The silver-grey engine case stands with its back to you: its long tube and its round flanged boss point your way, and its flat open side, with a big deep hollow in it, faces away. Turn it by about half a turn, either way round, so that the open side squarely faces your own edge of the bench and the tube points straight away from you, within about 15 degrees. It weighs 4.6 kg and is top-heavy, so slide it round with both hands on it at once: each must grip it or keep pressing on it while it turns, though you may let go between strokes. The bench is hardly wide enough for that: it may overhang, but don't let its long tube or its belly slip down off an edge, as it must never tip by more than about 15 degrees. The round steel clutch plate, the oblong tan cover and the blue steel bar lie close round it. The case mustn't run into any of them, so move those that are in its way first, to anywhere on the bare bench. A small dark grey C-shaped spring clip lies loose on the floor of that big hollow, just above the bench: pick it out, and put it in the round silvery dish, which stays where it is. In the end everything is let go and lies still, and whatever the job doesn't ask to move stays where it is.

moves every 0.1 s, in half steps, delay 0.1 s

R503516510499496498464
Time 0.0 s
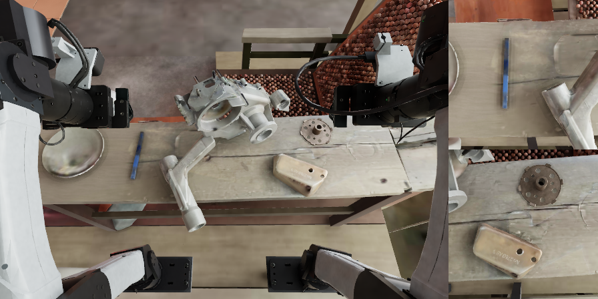C562 R563599324499588547600501501098 L441600324499588547600500503098

R505532519496494498464
R509554534495488497481
R512566547495484494500
R516572554498480494500
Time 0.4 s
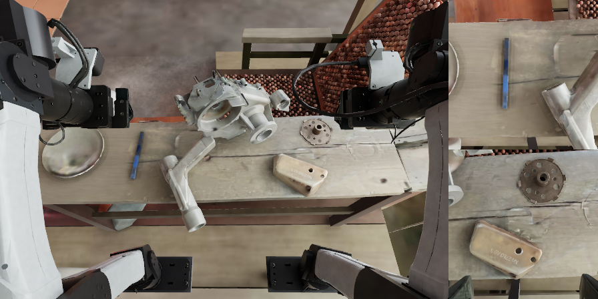C562 R563605326498590543600501504063 L441600324499588547600500503098

R512546544501484494500
R514542546503484495500
R512546550503482495500
R513564554499480496500
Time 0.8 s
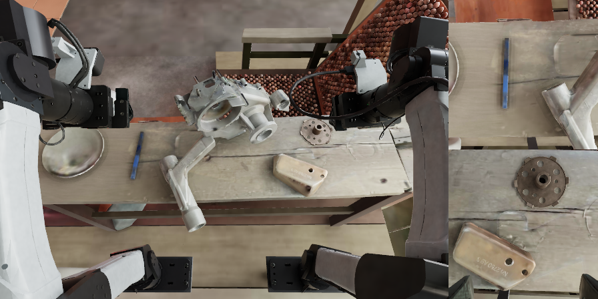C562 R565615332497592540599498511063 L441600324499588547600500503098

R510552544497482497500
R511552545500482497500
R512552547502482496500
R513566551499480496500
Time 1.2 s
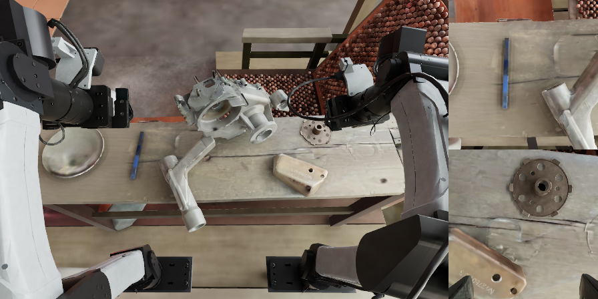C562 R567625338496593536598497518063 L441600324499588547600500503098

R510554541497484497500
R511554542499482498500
R512554544500482497500
R513568548497480497500
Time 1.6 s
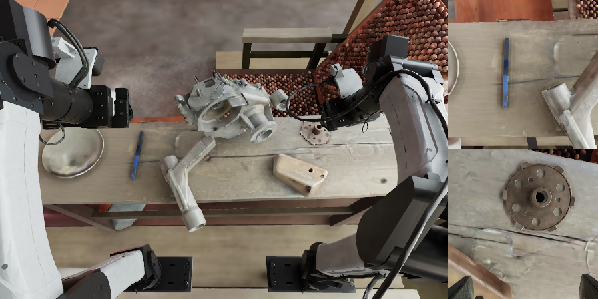C562 R570636345496594533596495527063 L441600324499588547600500503098

R507558538497482497500
R508552535497484497500
R508542532500484497500
R508542532499486498500
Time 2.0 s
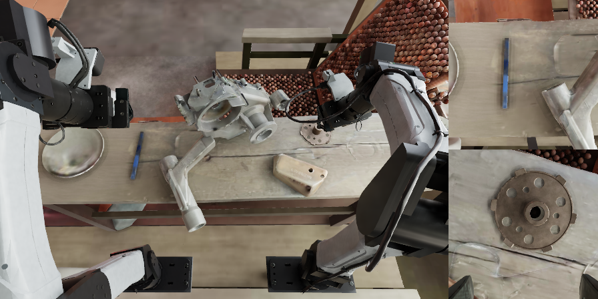C562 R571644350495595530594495533063 L441600324499588547600500503098

R507540528497488497500
R507530525499488498500
R506520523500490497500
R506514521502492499500
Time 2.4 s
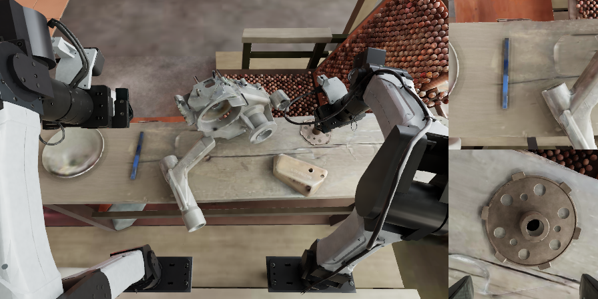C562 R572652353494596527592495538063 L441600324499588547600500503098

R508508522502494499500
R508506522503494497500
R508506522502494499500
R506508521502494499500
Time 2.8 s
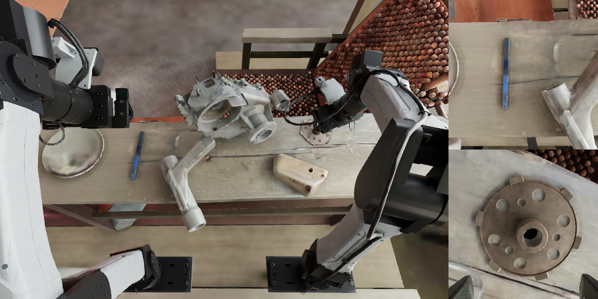C562 R572654354494596526591495540063 L441600324499588547600500503098

R505504516
R506500513
R504494512
R503494510
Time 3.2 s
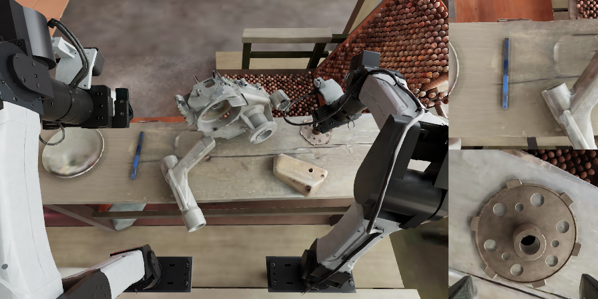C562 R572656355494596526591494542063 L441600324499588547600500503098

R505494509
R503496507
R503496507
hold
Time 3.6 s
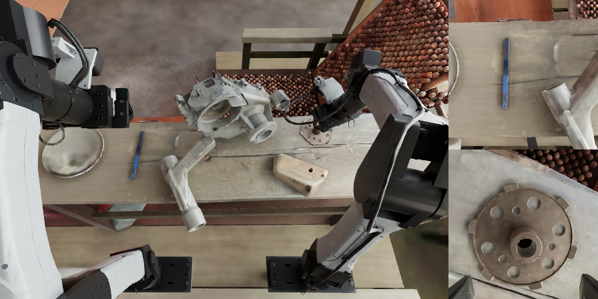C562 R573655356494596527590494542063 L441600324499588547600500503098

hold
hold
R497500497
R497500497
R497502497
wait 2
R499510498496500501500
R498518501491500502500
R498538504484500503500
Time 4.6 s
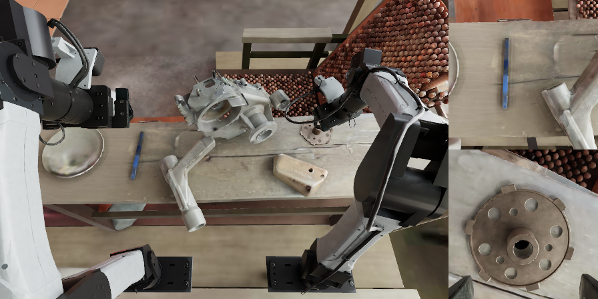C562 R573656357494596526590494543063 L441600324499588547600500503098

R498548507480500504500
R498544504480500504500
R497538500486500501500
R496528498491500502500
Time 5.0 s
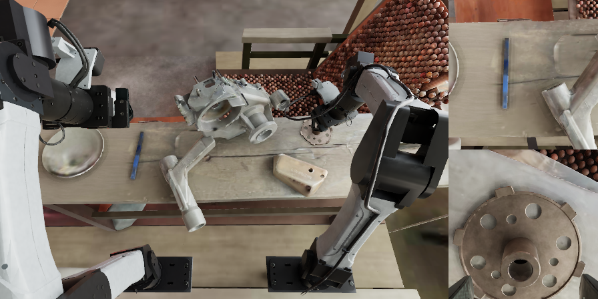C562 R573663359492598517590500543063 L441600324499588547600500503098

R496524498
R497518500
R496518501
R495520504
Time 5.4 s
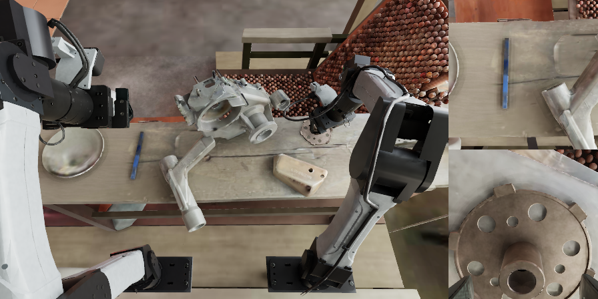C562 R573666358491599514590502543063 L441600324499588547600500503098

R495524504
R496526501
R493526498
R493526495
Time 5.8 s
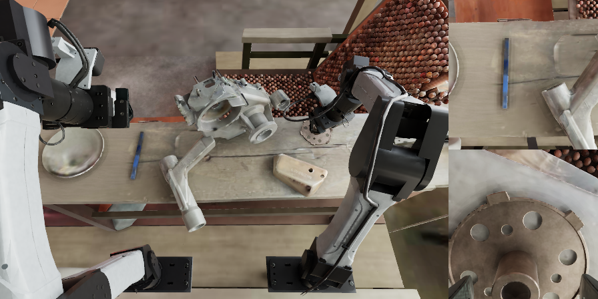C562 R574667360491598516590501543063 L441600324499588547600500503098

R492524493496500501495
R494522492494500499495
R494518492496500501489
R492514493497500500489
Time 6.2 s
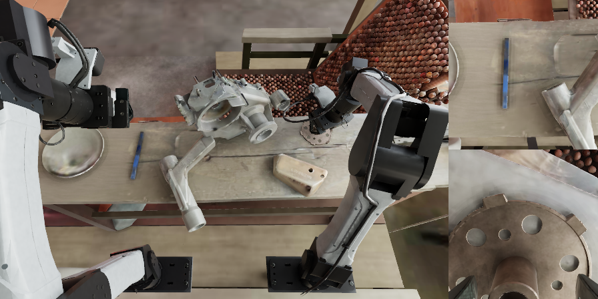C562 R574669360491598515590501543056 L441600324499588547600500503098

R492510493497500500489
R492510493497500500489
R494510492497500500489
R493508495497500500489
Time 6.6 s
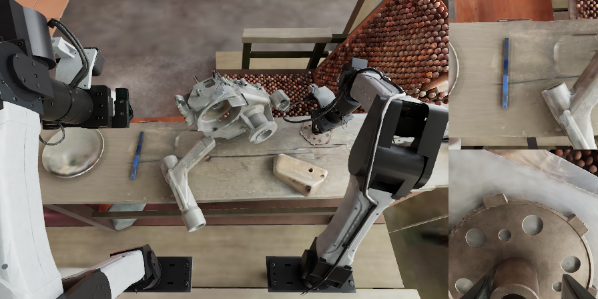C562 R573670360491599515590502543039 L441600324499588547600500503098

R495506497499500498489
R497502500499500498489
R502502499499500498489
R503500500500502500489
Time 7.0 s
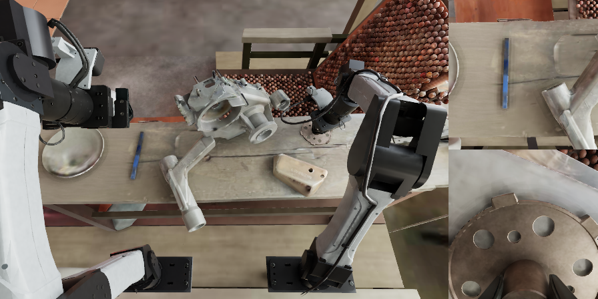C562 R572671359491599514590502543026 L441600324499588547600500503098

R504500499500502500495
R503500500500502500495
R503500500500502500495
R503500500500502500505
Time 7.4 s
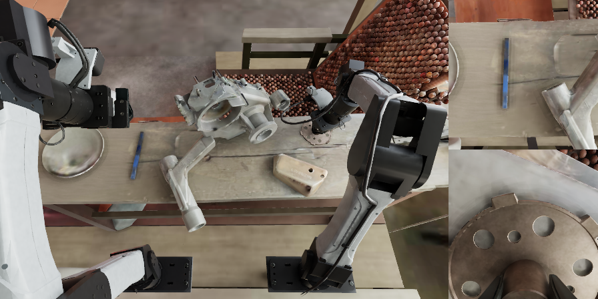C562 R572671359491599514590502543026 L441600324499588547600500503098

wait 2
R503488500
R502478499
R520470499
R540460501
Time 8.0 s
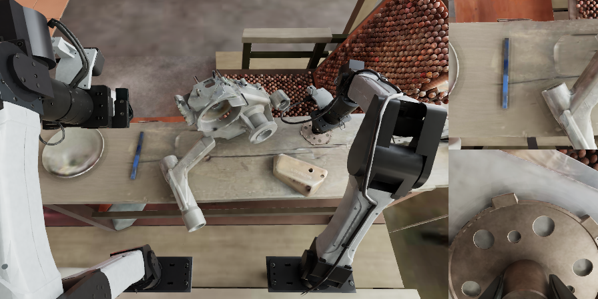C562 R572670359491599514591502542026 L441600324499588547600500503098

R561462505
R572466509506496498500
R563474508506494498500
R542480507504492499500
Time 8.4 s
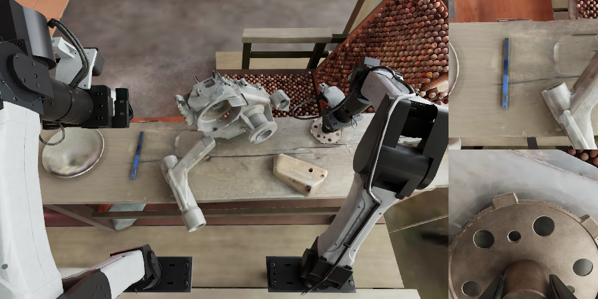C562 R581668359492599513592502539026 L441600324499588547600500503098

R528484509504490499500
R524486511504490499500
R523486512506492501500
R520484512507494499500
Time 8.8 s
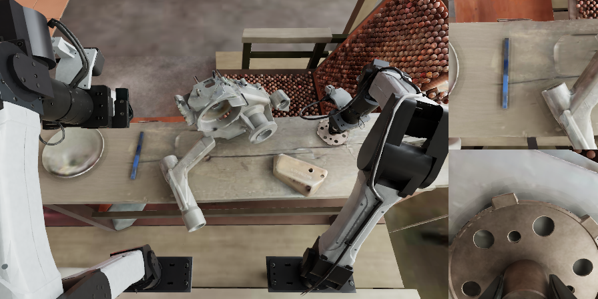C562 R585670358492599512591503540026 L441600324499588547600500503098

R514486511507494499500
R509490511507494499500
R504496512507494499500
R504496512507494499500
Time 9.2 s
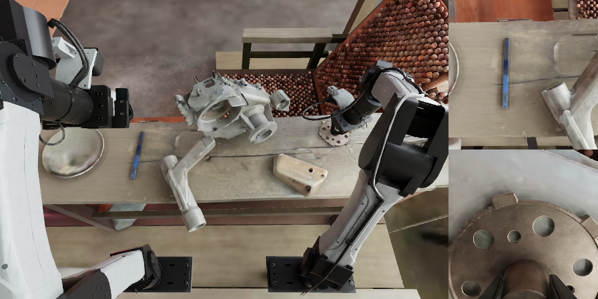C562 R587670358492599512591503541026 L441600324499588547600500503098

R505500509506494501500
R502502506506494501500
R501502504504494502500
R501502504503494500500
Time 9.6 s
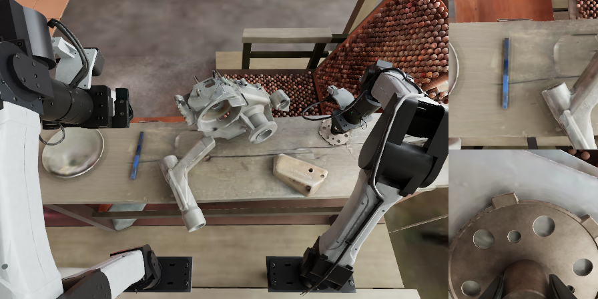C562 R587670359492599513591502541026 L441600324499588547600500503098

R503502503503496500535
R501502502503496500535
R501502502501496502520
hold
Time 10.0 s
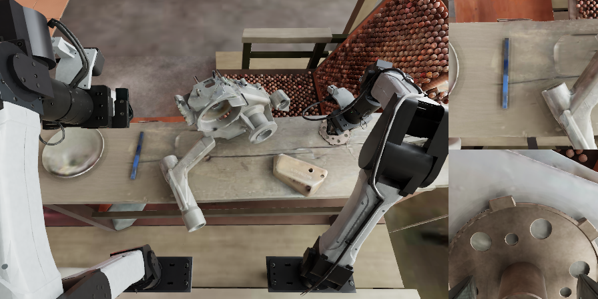C562 R588671359492599514591501541059 L441600324499588547600500503098

hold
hold
hold
R497496500
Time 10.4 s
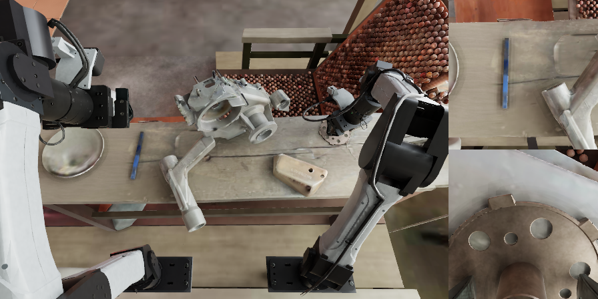C562 R588671359492599513591501542059 L441600324499588547600500503098

R497496500
hold
hold
hold
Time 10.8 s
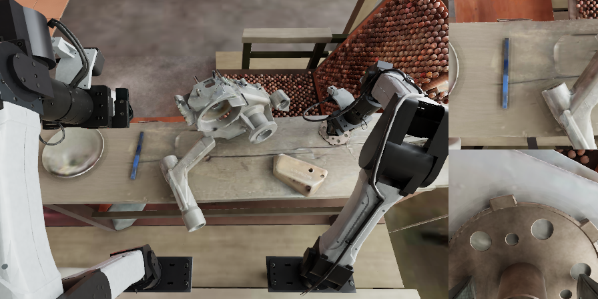C562 R588671359492599514590502543059 L441600324499588547600500503098

hold
hold
R500478500502500499539
R500458497502500499539
R494420487502496499520
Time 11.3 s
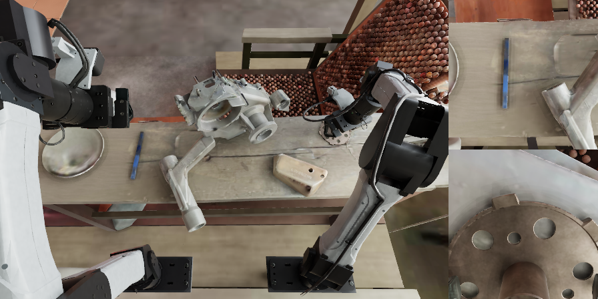C562 R587671359491599513590503543087 L441600324499588547600500503098

R488386479503494497500
R469392461505484496500
R450410448505476496500
R436442436502470496500
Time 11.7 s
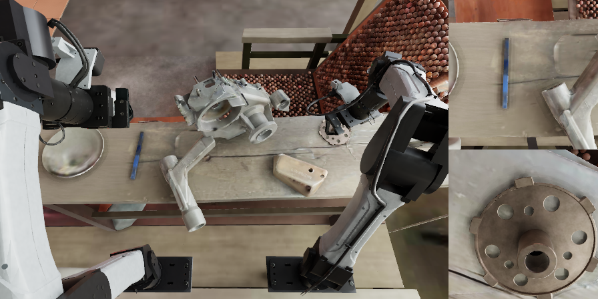C562 R586660356491599513589502546097 L441600324499588547600500503098

R423474431495466497500
R420486433495464497500
R424484435498464494500
R447480453501472494500
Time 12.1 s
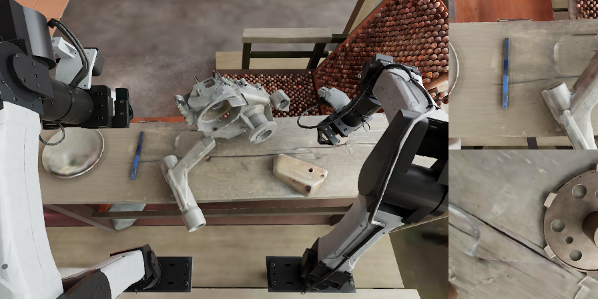C562 R575656345489599509581504559097 L441600324499588547600500503098

R449478453502472493500
R447482450502472493500
R436486436501468492500
R451484452501472492500
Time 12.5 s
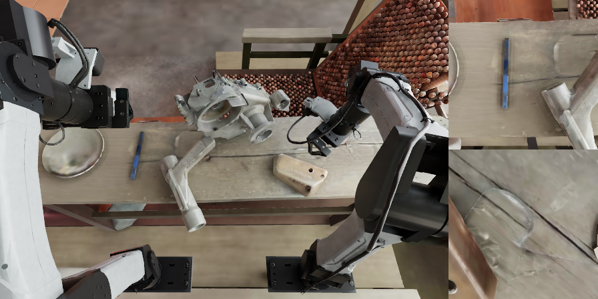C562 R566654337488599506571504570097 L441600324499588547600500503098

R458484457502474490500
R464490459501478492500
R462494453499478493500
R467490460501480492500
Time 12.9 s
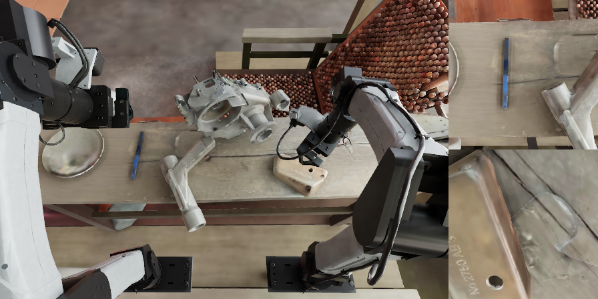C562 R558653331488599505562504579097 L441600324499588547600500503098

R475490466501484492500
R480492469501486492500
R486494473499490493500
R489494473499490493500
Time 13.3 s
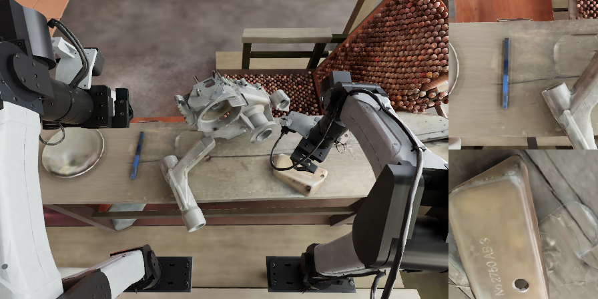C562 R553652327489599504556503583097 L441600324499588547600500503098

R490494475499490493500
R488494476501490494500
R488494476501490494500
R492494478501492494500
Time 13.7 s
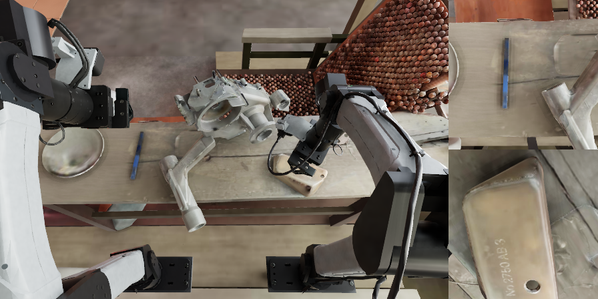C562 R551652325489599503553503585097 L441600324499588547600500503098

R495494481501494494500
R499496486501496494500
R500496487501496494500
R501496486501498494500
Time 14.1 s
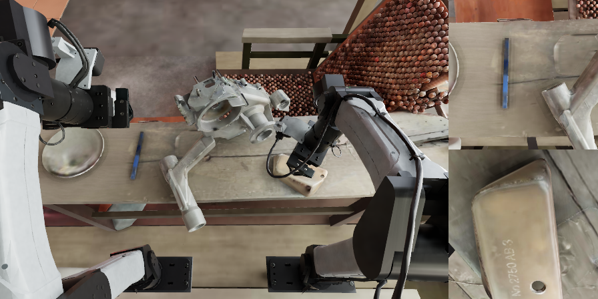C562 R550652324489599503551503586097 L441600324499588547600500503098

R500496487501498494500
R501496489
R501498494
R503500497
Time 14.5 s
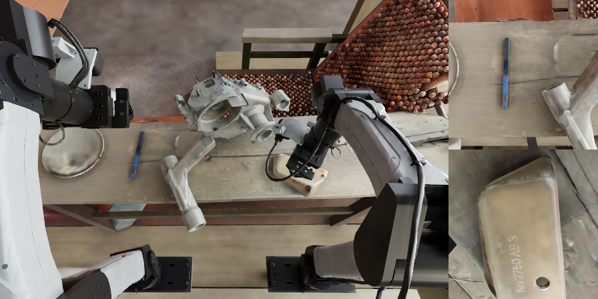C562 R550651323491600503550502587097 L441600324499588547600500503098

hold
hold
hold
hold
